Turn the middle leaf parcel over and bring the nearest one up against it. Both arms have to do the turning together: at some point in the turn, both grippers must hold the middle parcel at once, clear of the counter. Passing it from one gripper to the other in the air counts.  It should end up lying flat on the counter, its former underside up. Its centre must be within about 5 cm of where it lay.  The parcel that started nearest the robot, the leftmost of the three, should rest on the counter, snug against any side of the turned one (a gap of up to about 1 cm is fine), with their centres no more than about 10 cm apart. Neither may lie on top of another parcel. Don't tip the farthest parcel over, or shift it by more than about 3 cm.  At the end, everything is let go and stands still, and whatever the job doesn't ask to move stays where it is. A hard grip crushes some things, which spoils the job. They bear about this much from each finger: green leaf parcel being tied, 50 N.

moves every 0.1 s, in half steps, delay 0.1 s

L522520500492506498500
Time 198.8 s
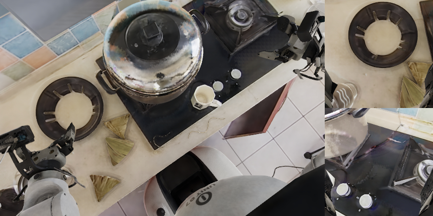C579 R573653333418528550552498586121e632666229 L419652257463559572590502544120e440660148

L544542502487512496500
L555550503483516494500e474474489
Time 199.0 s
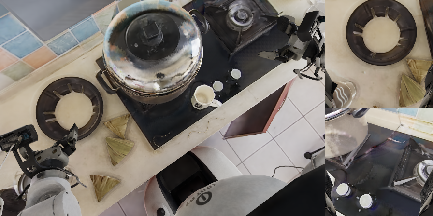C579 R573653333418528550552498586120e632666229 L422655257466562570591502542120e439660148

L539534502488512496500e465464485
L531532500488510501500
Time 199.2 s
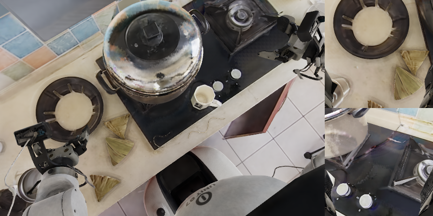C579 R573653333418528550552498586120e632666229 L427660258472567569593502537120e437658147

L544544502484514496500
L553552502483516494500e476478508
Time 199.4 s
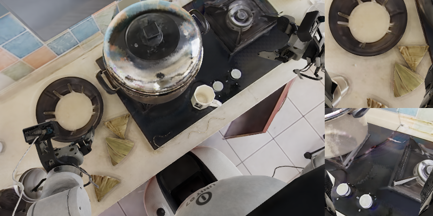C579 R573653333418528550552498586120e632666229 L432665258476571566595503531120e435655147

L535532502488510496500e470468501
L531534500487510498500
